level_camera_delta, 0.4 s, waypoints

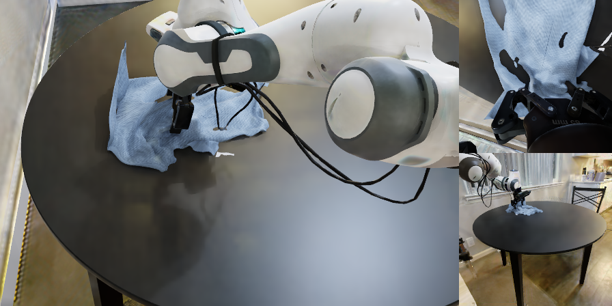R -114 771 939, -27 95 18, 13 22 -97, 88. Camera 806, 0 68 73, 100 0 0

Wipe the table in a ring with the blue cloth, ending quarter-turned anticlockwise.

R556511500497500499499
